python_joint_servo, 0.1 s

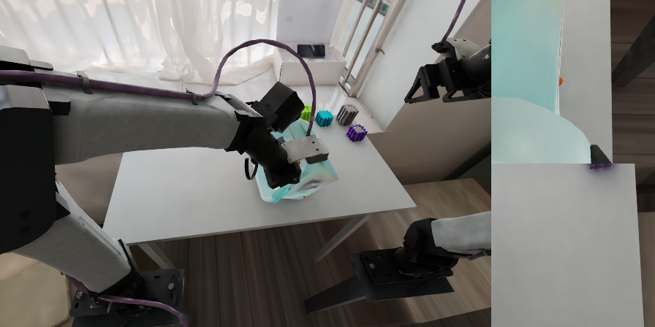R joints -14 76 89 -78 -6 -12, 278 -361 304, 44 0 -90, 0 -100 0, 90. L joints -56 93 65 -29 19 23, 182 -58 158, 2 -61 -79, -100 -7 3, 11. Camera -92 103 560, 62 -10 -78, -10 -99 5
right.servo_j([-0.239, 1.320, 1.561, -1.368, -0.099, -0.218])
right.gripper.move(0.090)
left.servo_j([-0.977, 1.619, 1.134, -0.499, 0.331, 0.408])
left.gripper.move(0.011)

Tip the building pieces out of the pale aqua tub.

left.servo_j([-0.880, 1.525, 0.777, 0.045, 0.522, 0.387])
left.gripper.move(0.000)
